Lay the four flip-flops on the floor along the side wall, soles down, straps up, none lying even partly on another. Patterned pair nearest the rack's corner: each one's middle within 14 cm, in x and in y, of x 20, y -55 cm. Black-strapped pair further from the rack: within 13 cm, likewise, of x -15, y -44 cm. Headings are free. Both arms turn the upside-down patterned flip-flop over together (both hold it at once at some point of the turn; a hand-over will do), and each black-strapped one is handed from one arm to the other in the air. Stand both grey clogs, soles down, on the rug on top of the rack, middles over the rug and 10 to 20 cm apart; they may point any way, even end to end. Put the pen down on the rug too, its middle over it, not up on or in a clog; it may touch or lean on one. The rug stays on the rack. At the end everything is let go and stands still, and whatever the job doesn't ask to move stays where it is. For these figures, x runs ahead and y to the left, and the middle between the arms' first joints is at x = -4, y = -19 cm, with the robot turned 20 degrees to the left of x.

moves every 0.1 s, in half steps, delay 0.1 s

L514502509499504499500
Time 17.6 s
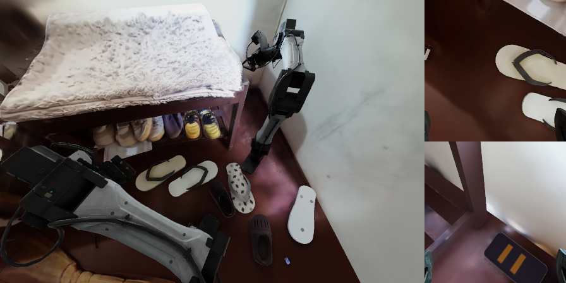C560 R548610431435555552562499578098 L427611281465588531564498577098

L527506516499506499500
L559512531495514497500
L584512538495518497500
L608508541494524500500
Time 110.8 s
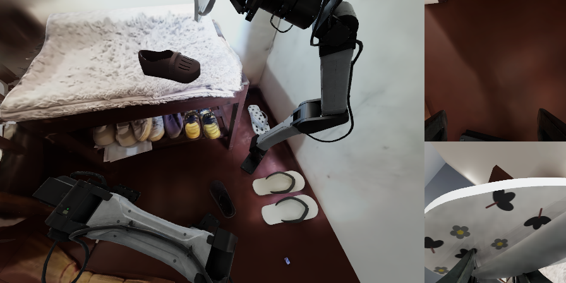C560 R505518354409473530497579561031 L433630265477597509535499593071

R583522621482574497490
R584546613475570496490
R590558602472566495490
R591578591465562494490
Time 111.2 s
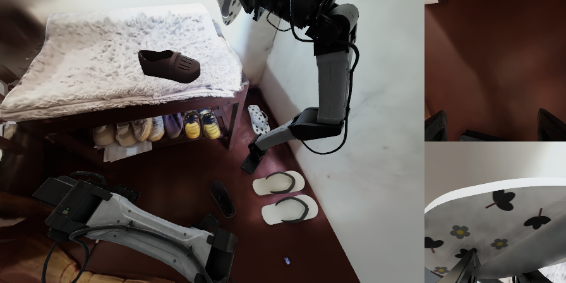C560 R516528376427487567526586545031 L433630265477597509535499593071

R589588582461558495490
R581600573458554497490
R578606570458552497490
R574614563455548497490
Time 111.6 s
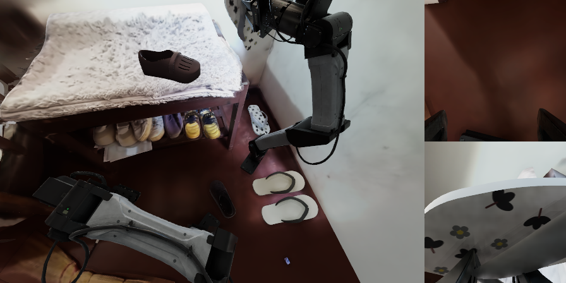C560 R528548391451513586541591510031 L433630265477597509535499593071

R571618560453546499490
R563622553453542499490
R556626552452538500490
R545636548449534497490
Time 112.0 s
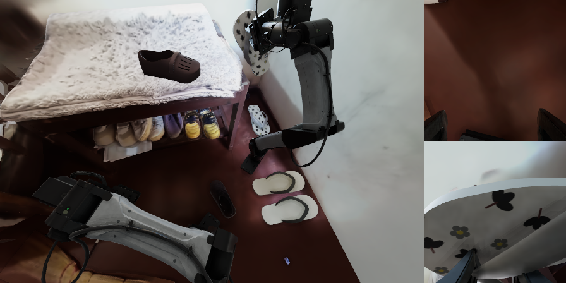C560 R538571400471541586543586473031 L433630265477597509535499593071

R537642548448532498490
R527646543446528497490
R523648538446528497490
R518650532446526497490
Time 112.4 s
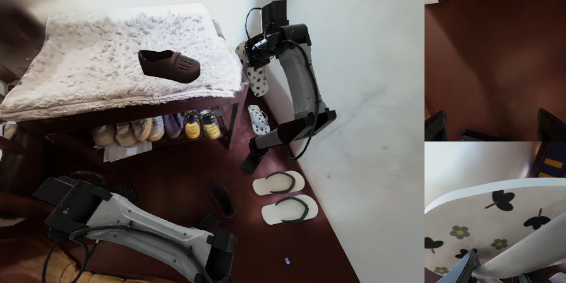C560 R541599407483569570539570440031 L433630265477597509535499593071

R514652528446526497490
R513654523446526497490
R512654519448526495490
R509656513448524495490
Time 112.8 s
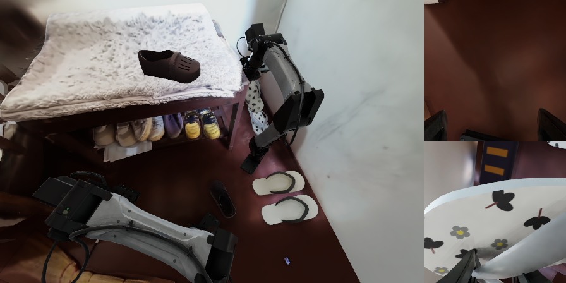C560 R542627410491590544533544416031 L433630265477597509535499593071

R505654512449524494490
R502654509451524496490
R501654504454524496490
R501646499460520498490
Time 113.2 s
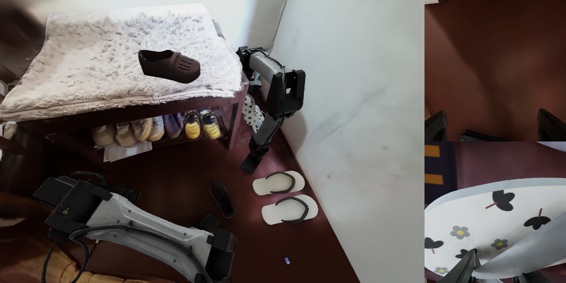C560 R542655411498599515525515404031 L433630265477597509535499593071

R500636494466518498490
R500612494477514499490
R502594496486510499490
R503568497494508500490
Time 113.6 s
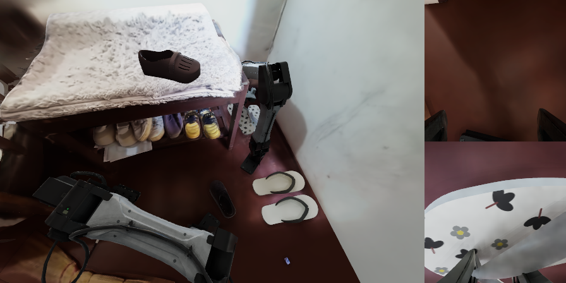C560 R542676410500600500519500402030 L433630265477597509535499593071

R503550500497506500490
R503532500
R504524502
R504516502
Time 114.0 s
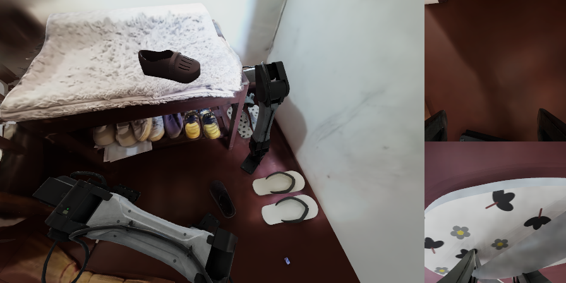C560 R542682409500600500517500402030 L433630265477597509535499593071

R504514502
R504512502
R504512502
R504512502
R504512502
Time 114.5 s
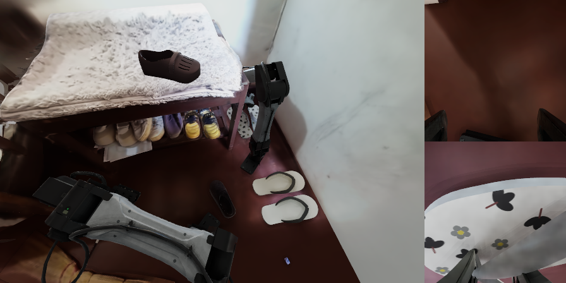C560 R542682409500600500517500401030 L433630265477597509535499593071

R503510500
R503508500
R503506500
R503506500
R503506500
R503506500
R503506500
R503506500
R503506500
R501506499
R501506499
R501504499
R503504500497500497540
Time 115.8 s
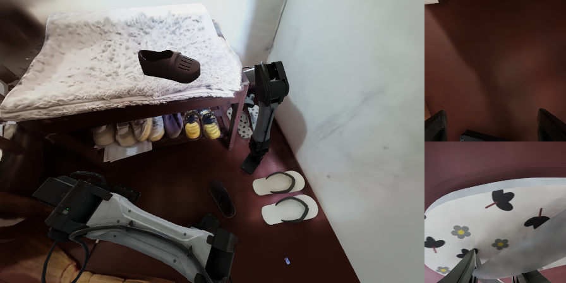C560 R542683409499600499516499401030 L433630265477597509535499593071

R503506500499500499540
R500504500499500499540
R500490503503498500532
R498488504503498500526
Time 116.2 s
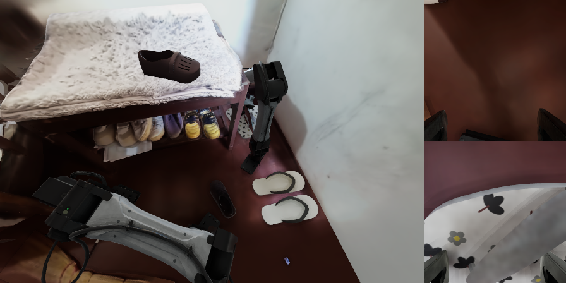C560 R542685409500600497515497401088 L433630265477597509535499593071

R498488504503498500511
R500488506
R500488506
R498488507
R498478507
R499466508
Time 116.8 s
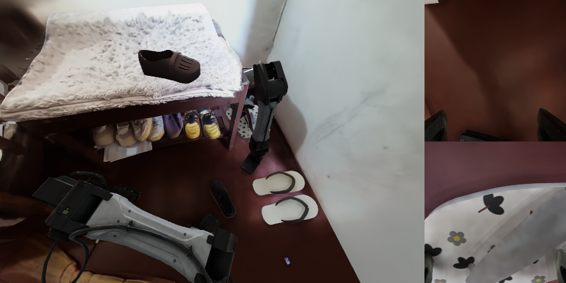C560 R542685408500600496515496401098 L433630265477597509535499593071

R499442511506498500500
R497422518508498501500
R496396520514494501500
R496380520518490503500
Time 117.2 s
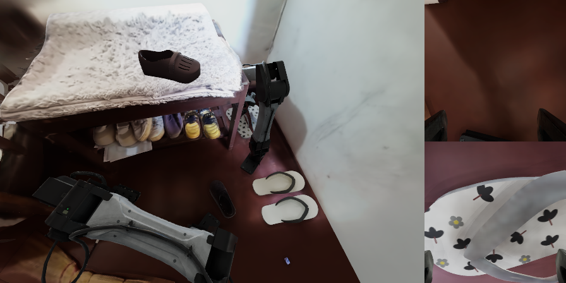C560 R543675408500600495516495401098 L433630265477597509535499593071

R499360517528480505500
R499346514537470505500
R501336504546460504500
R503330500551454503500
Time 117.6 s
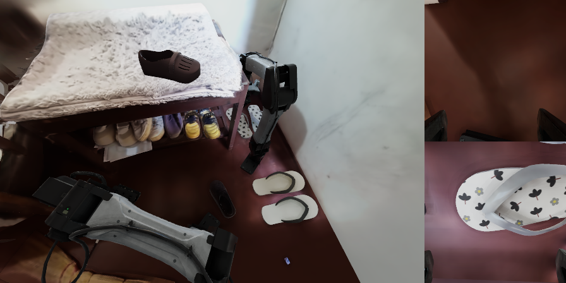C560 R543651408497599512526512404098 L433630265477597509535499593071

R504332489552450502500
R501334486554448500500
R496338477554448498500
R493338471555446496500
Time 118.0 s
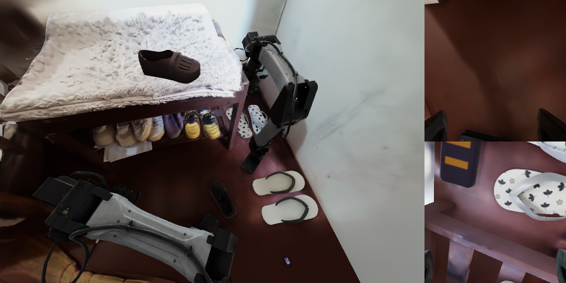C560 R543623405490592539547539421098 L433630265477597509535499593071

R485342462557446498500
R480346456558444496500
R471354449557442495500
R462358442557438492500
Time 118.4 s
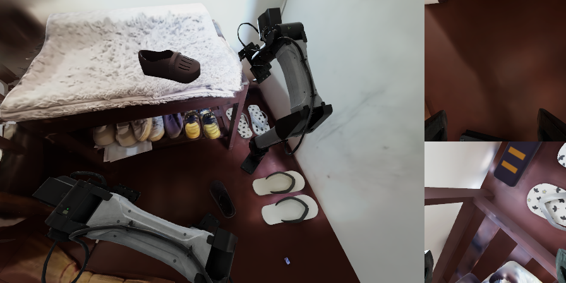C560 R543597398479575563564559451098 L433630265477597509535499593071

R450370437555434489500
R438380432553430488500
R429394429552426486500
R425406427552424486500
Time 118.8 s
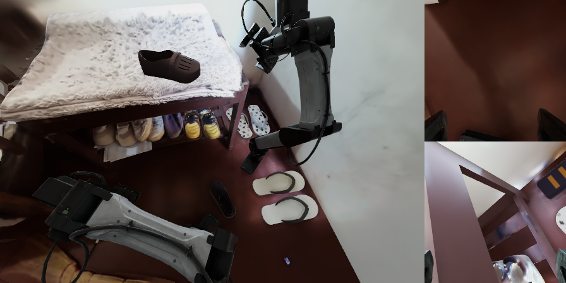C560 R536576388461554574576565493098 L433630265477597509535499593071

R421418426551420485500
R417424427551418485500
R414434424551418485500
R413442422551416485500
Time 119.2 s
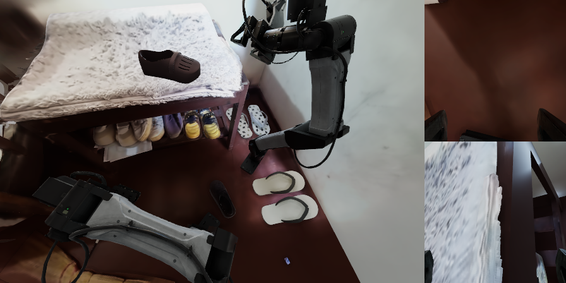C560 R524564375435540565573555539098 L433630265477597509535499593071

R420452416549418486500
R425456409549418486500
R428470404548416487500
R434480401548418487500
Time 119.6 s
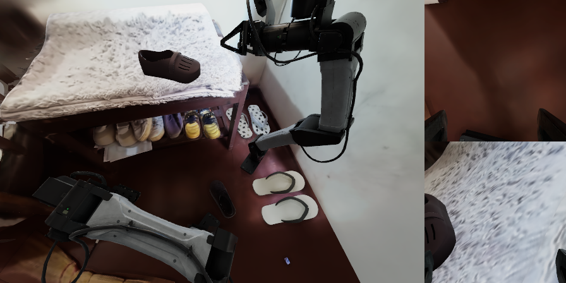C560 R514557360414532541551537578098 L433630265477597509535499593071

R443494396546416489500
R451500391546416491500
R463510386546416494500
R472520381543414494500
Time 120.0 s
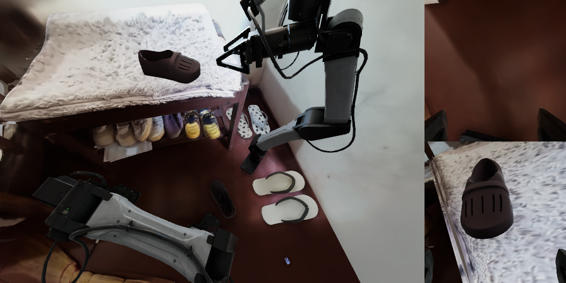C560 R507556343405530508513514598098 L433630266477597509535499593071

R480534381542416493500
R485542380542414493500
R489558382540414491500
R493568383539414492500
